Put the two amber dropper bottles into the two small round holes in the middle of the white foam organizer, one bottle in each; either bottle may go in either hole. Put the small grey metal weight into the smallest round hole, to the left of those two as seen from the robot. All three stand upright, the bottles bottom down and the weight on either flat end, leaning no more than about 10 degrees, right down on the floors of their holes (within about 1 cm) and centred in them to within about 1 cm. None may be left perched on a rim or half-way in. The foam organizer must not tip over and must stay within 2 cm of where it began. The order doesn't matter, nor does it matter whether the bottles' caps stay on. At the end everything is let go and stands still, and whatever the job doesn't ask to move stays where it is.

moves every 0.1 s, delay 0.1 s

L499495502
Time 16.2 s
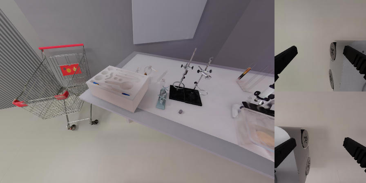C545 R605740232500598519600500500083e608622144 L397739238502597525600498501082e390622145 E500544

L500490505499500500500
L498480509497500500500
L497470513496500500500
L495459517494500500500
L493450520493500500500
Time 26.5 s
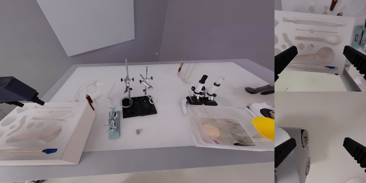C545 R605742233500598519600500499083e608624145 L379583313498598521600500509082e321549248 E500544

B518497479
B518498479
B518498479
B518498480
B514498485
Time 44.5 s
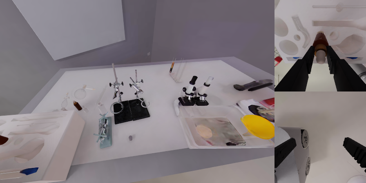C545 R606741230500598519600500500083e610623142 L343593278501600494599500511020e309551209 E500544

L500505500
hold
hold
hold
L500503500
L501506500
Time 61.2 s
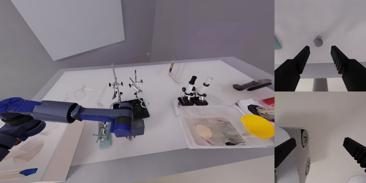C545 R606741230500598519600500500083e610623142 L488643294500600499600500510037e402561285 E500544

hold
L498504501
L496507503
L497513502
L498519501
L498516501
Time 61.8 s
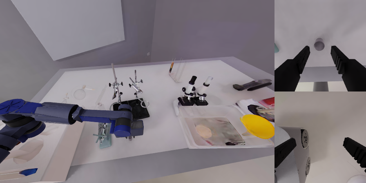C545 R606741230500598519600500500083e610623142 L487647294500600500600500510037e402563285 E500544

L499512500
L500506500
hold
hold
hold
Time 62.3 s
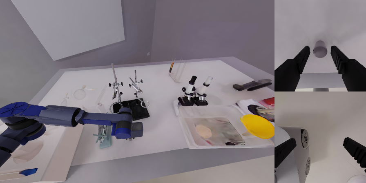C545 R606741230500598519600500500083e610623142 L487651294500600499600500510037e402566284 E500544

L500500500500500500472
L500500500500500500472
L500500500500500500484
L499500500500500500489
L500500500500500500489
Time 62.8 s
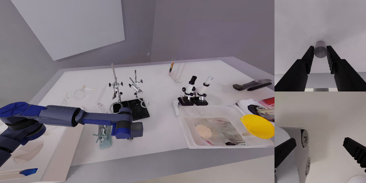C545 R606741230500598519600500500083e610623142 L487651295500600499600500510021e402565284 E500544

L500500500500500500489
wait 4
L500495500
L500491500
L500482500
L500474501
L500464501
L500457501
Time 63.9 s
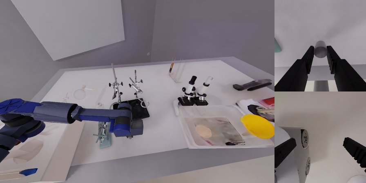C545 R606741230500598519600500500083e610623142 L487642295500600499600500509021e401561285 E500544

L500455501
L500454501
L498453501
L497453500
L490456499
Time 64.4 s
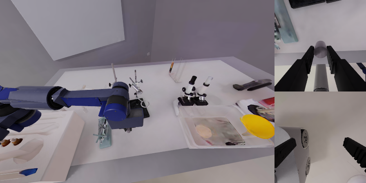C545 R606741230500598519600500500083e610623142 L486618295500600499600500509021e399549287 E500544

L483458499
L471464498
L461470497
L450481496
L442490494
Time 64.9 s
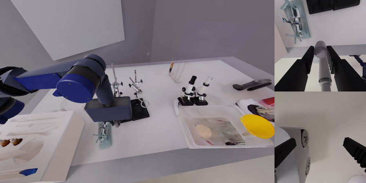C545 R606741230500598519600500500083e610623142 L472598293500600500600500509021e386540285 E500544

L439495494
L438499494
L438500494
L438500494
L438500494
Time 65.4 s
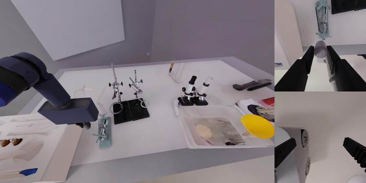C545 R606741230500598519600500500083e610623142 L439596289500600500600500509021e356543275 E500544

L437500493
L438500493
L438500493
L438500493
L438500493
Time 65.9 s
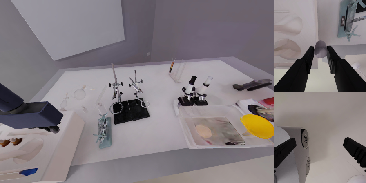C545 R606741230500598519600500500083e610623142 L405596285500600500600500509021e330548253 E500544

L438500493
L438501492
L438501492
L438500493
L438500492
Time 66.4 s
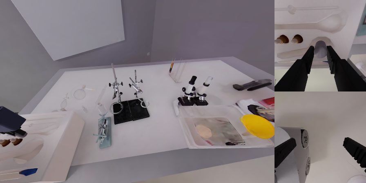C545 R606741230500598519600500500083e610623142 L372596281500600499600500508021e314552225 E500544

L438500492
L438500492
L438500492
L443500493
L449500493
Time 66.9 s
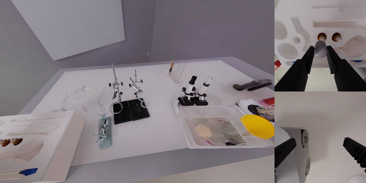C545 R606741230500598519600500500083e610623142 L339596277500600499600500509021e308552202 E500544

L460505494
L469510496
L480517498
L490523498
L496518498
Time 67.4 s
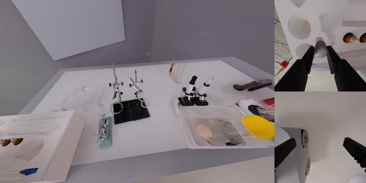C545 R606741230500598519600500500083e610623142 L321602275500600500600500510021e308552193 E500544

L499512499
L500506500
hold
hold
hold
